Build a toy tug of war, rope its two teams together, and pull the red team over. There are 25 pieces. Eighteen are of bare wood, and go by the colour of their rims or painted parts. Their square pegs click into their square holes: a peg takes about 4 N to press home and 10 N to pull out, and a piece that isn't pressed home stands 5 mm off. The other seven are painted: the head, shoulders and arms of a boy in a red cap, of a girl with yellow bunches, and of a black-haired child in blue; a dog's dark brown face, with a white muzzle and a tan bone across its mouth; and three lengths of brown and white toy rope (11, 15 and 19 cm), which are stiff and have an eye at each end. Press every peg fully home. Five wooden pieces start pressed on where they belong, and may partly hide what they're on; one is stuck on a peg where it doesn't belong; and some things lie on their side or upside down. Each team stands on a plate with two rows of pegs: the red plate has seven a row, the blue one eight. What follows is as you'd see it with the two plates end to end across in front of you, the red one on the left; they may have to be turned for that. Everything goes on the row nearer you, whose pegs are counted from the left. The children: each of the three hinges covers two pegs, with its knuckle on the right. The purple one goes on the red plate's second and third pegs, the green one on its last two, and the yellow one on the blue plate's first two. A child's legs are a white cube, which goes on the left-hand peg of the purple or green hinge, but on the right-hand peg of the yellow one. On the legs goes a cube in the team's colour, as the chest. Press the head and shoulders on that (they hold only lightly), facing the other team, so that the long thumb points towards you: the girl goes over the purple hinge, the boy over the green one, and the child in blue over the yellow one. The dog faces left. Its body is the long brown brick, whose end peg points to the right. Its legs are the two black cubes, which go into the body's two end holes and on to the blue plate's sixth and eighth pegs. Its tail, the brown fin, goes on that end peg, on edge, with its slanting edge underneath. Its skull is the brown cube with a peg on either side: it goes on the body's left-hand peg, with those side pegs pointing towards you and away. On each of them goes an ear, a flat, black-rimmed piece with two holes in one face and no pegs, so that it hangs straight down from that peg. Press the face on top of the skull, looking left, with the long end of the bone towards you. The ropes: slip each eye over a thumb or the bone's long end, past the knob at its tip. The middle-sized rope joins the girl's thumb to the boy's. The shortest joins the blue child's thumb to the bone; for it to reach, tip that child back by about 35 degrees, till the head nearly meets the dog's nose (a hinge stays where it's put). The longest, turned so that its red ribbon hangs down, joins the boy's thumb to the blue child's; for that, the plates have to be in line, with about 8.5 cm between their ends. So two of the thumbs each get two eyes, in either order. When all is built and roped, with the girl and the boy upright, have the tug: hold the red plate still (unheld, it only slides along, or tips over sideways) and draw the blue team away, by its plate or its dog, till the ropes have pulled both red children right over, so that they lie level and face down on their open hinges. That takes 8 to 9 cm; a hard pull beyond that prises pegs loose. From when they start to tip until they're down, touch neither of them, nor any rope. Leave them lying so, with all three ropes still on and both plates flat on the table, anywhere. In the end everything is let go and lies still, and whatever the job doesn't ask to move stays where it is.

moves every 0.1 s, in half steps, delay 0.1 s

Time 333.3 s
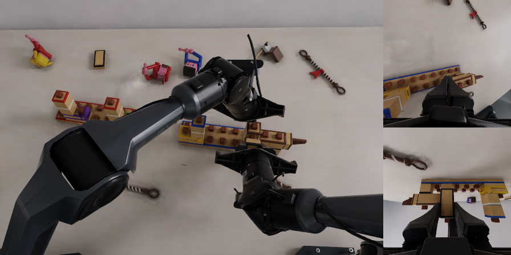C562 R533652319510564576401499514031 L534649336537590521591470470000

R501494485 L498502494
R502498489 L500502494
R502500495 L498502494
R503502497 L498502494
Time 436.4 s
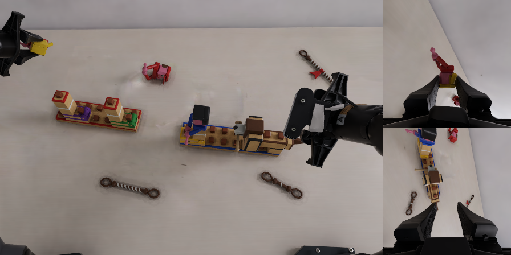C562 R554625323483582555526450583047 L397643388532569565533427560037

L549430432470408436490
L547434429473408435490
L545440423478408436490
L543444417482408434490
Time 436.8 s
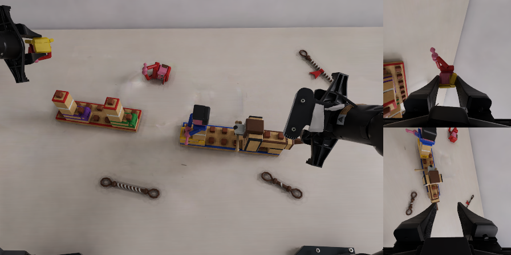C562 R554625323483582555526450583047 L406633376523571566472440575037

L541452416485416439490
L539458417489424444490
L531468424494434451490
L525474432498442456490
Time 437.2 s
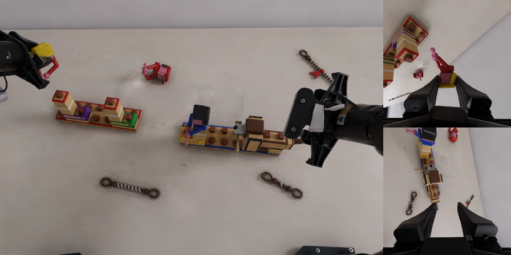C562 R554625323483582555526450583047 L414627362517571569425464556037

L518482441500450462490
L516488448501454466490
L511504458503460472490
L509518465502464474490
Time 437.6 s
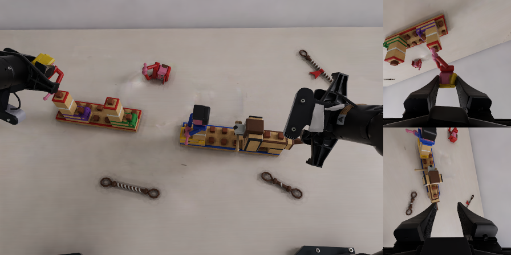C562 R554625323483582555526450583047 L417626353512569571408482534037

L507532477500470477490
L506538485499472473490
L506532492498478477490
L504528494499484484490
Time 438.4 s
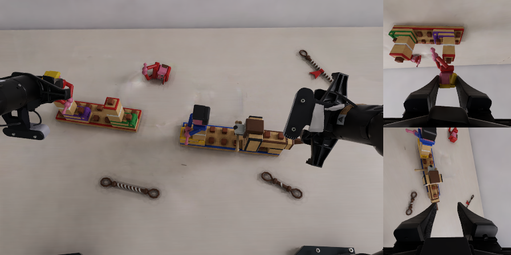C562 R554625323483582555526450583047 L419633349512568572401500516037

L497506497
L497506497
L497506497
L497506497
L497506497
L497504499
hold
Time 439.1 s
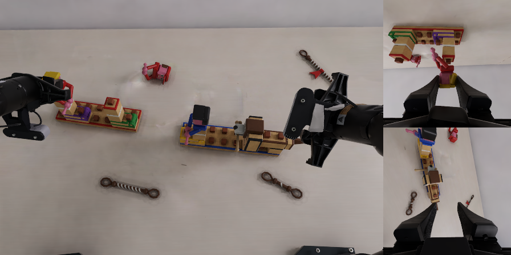C562 R554625323483582555526450583047 L419634349512568572401500516037

hold
L499508498503498501490
L499512496506496504490
L499514496504498505490
L499510498
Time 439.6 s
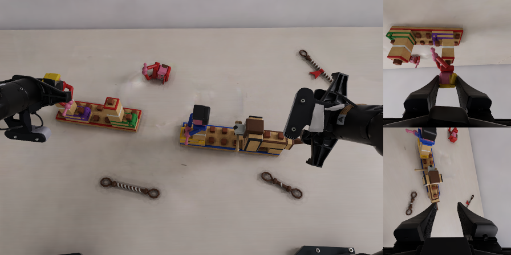C562 R554625323483582555526450583047 L419636349509567574401498515037

L500508500
L503510501
L502512499
L504512499
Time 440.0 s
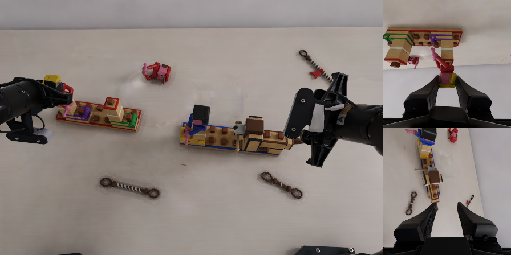C562 R554625323483582555526450583047 L418637349509567574401498514037

L504510499
L504508499
L504510499
L503510497
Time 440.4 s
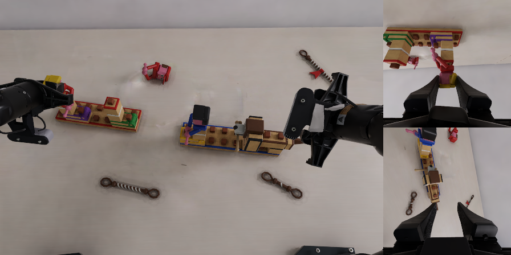C562 R554625323483582555526450583047 L418637349509566575401497514037

L503510497
L503510497
L503510497
L503510497
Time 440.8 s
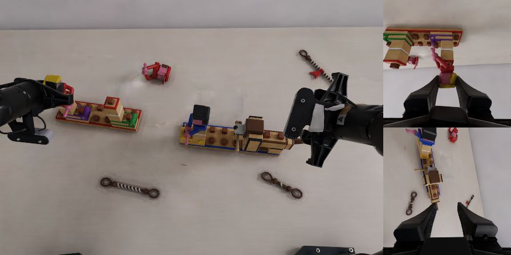C562 R554625323483582555526450583047 L418637349509566575401497514037

L503510497
L503510497
L503508497
L503508497
L503508497
L503508497
L503508497
L498508494500502500490
L494508494503502501490
L501508496
L509510497
L500512494
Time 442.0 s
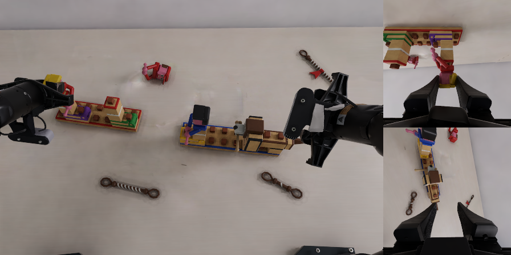C562 R554625323483582555526450583047 L419637349509564576401496515037

L492514490
L497514492
L504516494
L499528490494500500490
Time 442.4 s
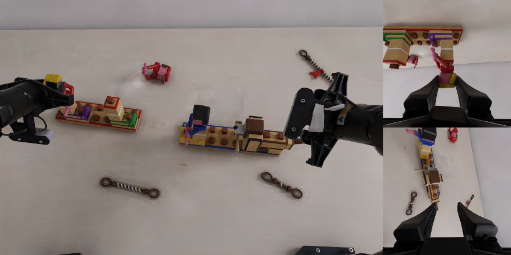C562 R554625323483582555526450583047 L419637350509564577401496514037

L494538487489500499490
L493554481485500499490
L491568474481498500490
L490572472479498501490
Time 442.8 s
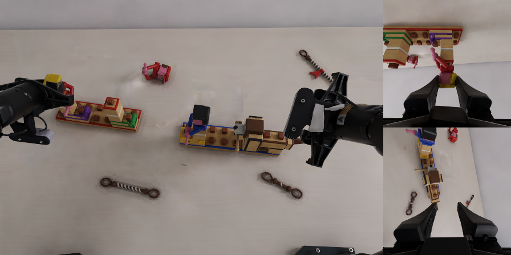C562 R554625323483582555526450583047 L419637350509563577401496514037

L493574467479498501490
L491572469479498501490
L492568471480498503490
L495546480487500500490
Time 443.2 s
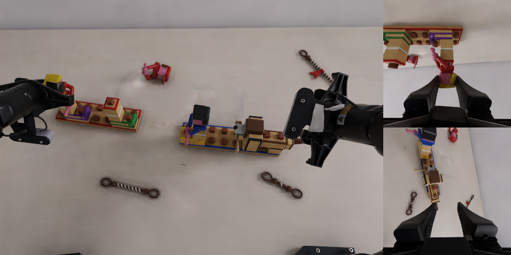C562 R554625323483582555526450583047 L419637350509563577401496514037

L497522491493500498490
L496516495496500499490
L501512496497500499490
L498518494
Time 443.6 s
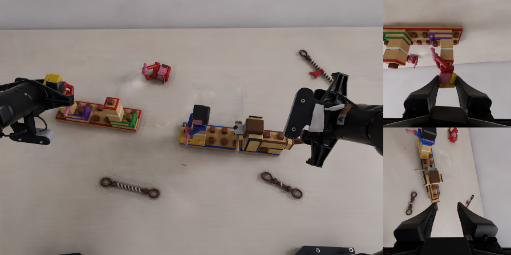C562 R554625323483582555526450583047 L419637350509563577401496514037

L496520495494500500490
L495522493493500498490
L495522493493500498490
L496520495494500500490
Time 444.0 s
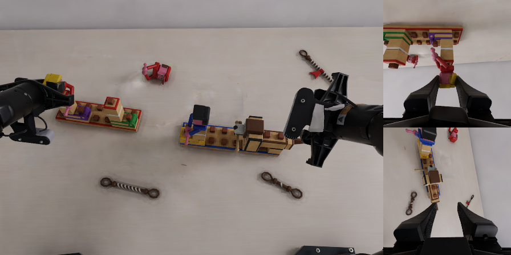C562 R554625323483582555526450583047 L419637350509563577401496514037

L498520494494500500490
L496520495
L496520495
L496520495
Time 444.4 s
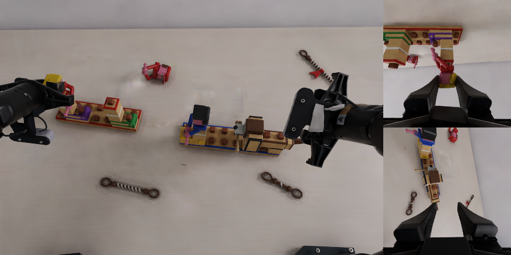C562 R554625323483582555526450583047 L419637350509563577401496514037

L496520495
L494520496
L494520496
L496520495
L499506498496502499490
L501492502496504501490
L497486499
L497482497
L499480496
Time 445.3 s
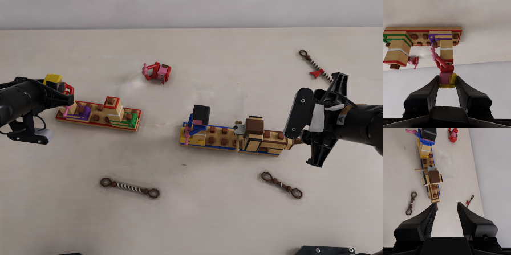C562 R554625323483582555526450583047 L419637349509566575401495516037

L499474498
L500472500
L501472502
L501472504506500498490
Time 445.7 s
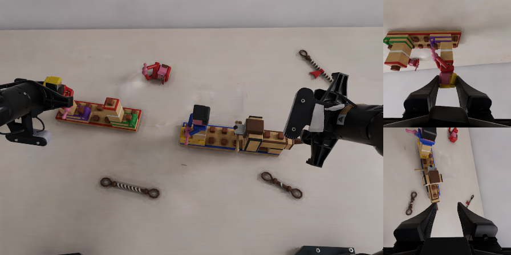C562 R554625323483582555526450583047 L418637348509567574401495516037

L501472504506500498490
L502472506506500498490
L500472506508500497490
L500472506508500499490
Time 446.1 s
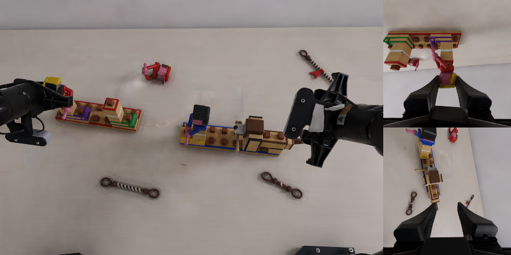C562 R554625323483582555526450583047 L418637348509567573401496515037

L500472506508502499490
L499474504506502500490
L499474504506502498490
L499474504506500498490
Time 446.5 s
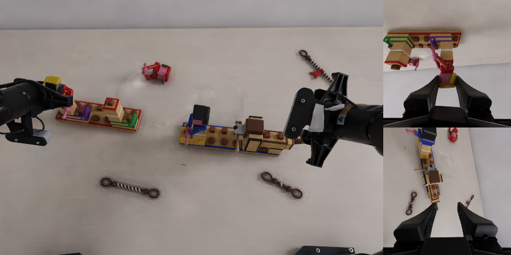C562 R554625323483582555526450583047 L418637348509567573401496516037

L501474504506500498490
L502474506506500498490
L499474504506502500490
L499474504508502499490
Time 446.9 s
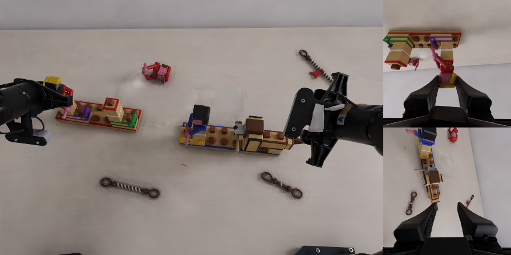C562 R554625323483582555526450583047 L418637348509567573401496515037

L500474506508502499490
L502474506506502500490
L501476504506500498490
L501476504506500498490
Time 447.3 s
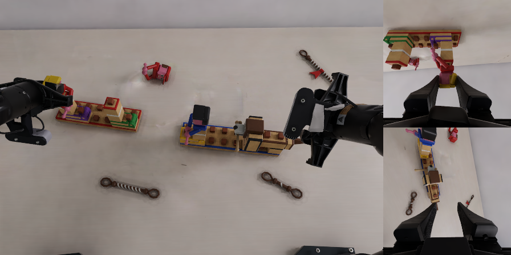C562 R554625323483582555526450583047 L418637348509567574401496516037

L499476504506500500490
L499476504506500498490
L499472504508500497490
L501468502508500497490
L501468504508500497490
L501470504508500497490
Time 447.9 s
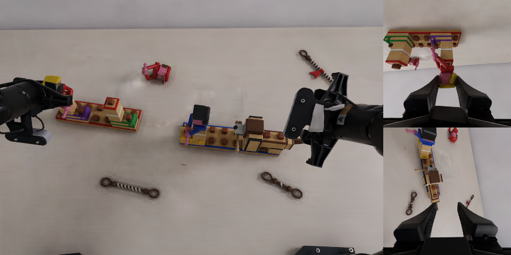C562 R554625323483582555526450583047 L418636348509567574401496515037

L503476503508502497490
L503478503508502497490
L503482503506502498490
L504488501
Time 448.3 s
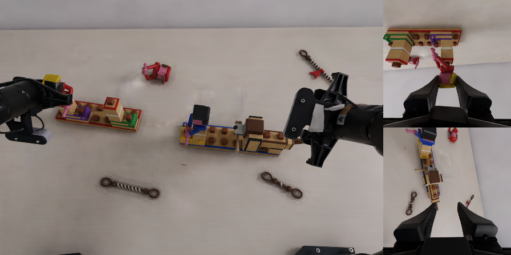C562 R554625323483582555526450583047 L419636349509566575401496515037

L503488501
L502488499
L500486500
L500488500
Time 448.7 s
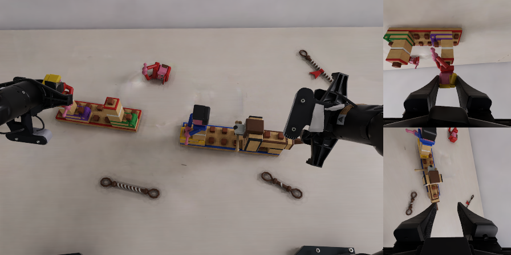C562 R554625323483582555526450583047 L419636348509566575401496515037

L501486502
L501486502
L499486503
L501486502
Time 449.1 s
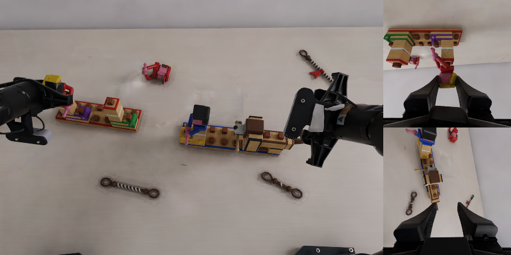C562 R554625323483582555526450583047 L419636348509566575401496515037

L499486503
L499486503
L499486503
L501486502
L501486502
L498496501
L496508499
L497510499
L498506501
L497508499
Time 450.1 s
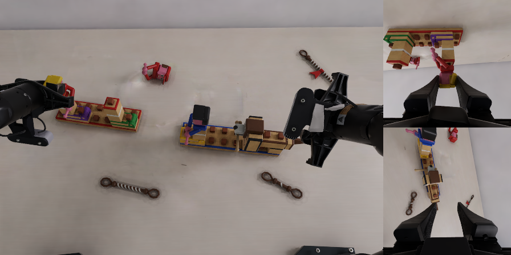C562 R554625323483582555526450583047 L419637349510564576401496517037

L497510499
L497510497
L497510497
L497510497
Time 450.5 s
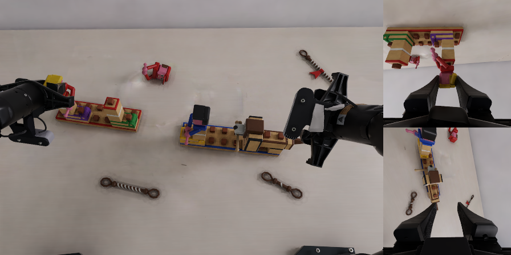C562 R554625323483582555526450583047 L419637349510564577401496516037

L495510498
L495510498
L497510497
L497510497
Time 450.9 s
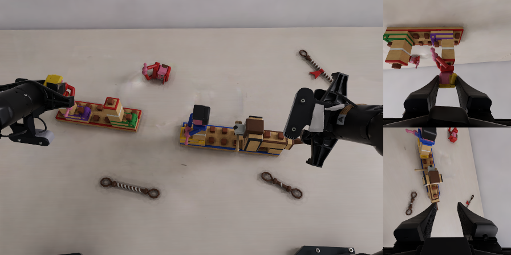C562 R554625323483582555526450583047 L419637349510563577401496516037

L497510497
L496510495
L496510495
L496510495
L496510495
L497510497
L499502498
L502496499
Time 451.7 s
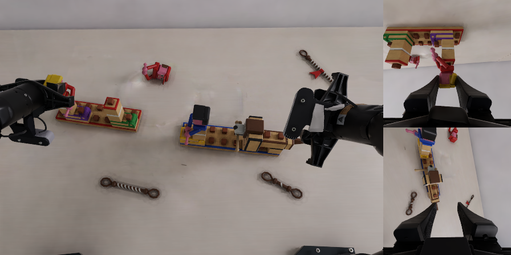C562 R554625323483582555526450583047 L419637349510563577401496516037

L496490499
L490486495
L490488495
L490488497
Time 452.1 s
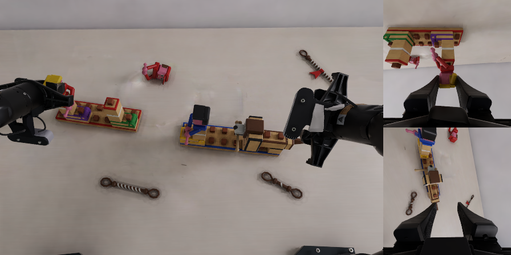C562 R554625323483582555526450583047 L419637348510565575401497516037

L493490498
L498490501
L498492501
L498494501
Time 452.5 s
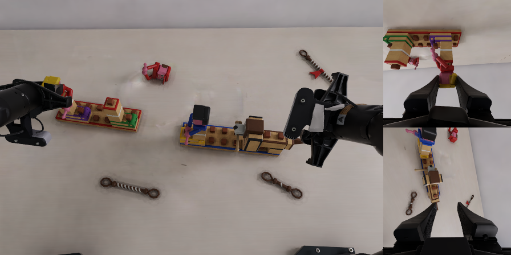C562 R554625323483582555526450583047 L418637348510565575401496516037

L498498501
L498500501
L500502500
L499504498
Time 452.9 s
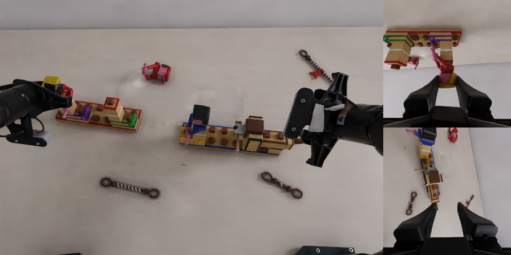C562 R554625323483582555526450583047 L418637348510565576401497516037

L497506499
L497508499
L497506499
hold
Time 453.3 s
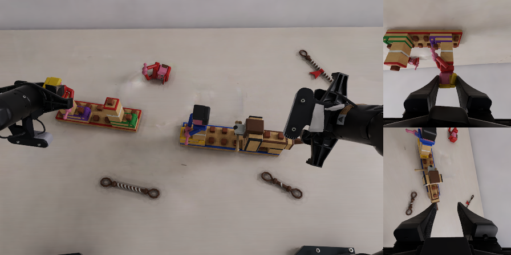C562 R554625323483582555526450583047 L418638348510564576401497516037

hold
hold
L496518495499498503490
L496538489492498503490
L490560478487496505490
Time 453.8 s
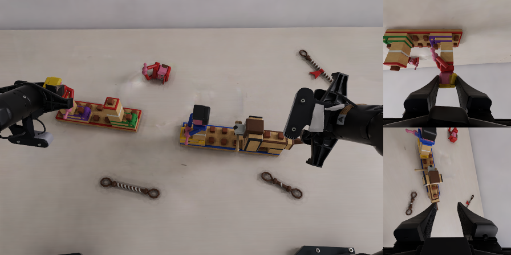C562 R554625323483582555526450583047 L418639349510564576401497516037

L487578469479494505490
L483580463475494508490
L480580460473492507490
L480578460475492508490
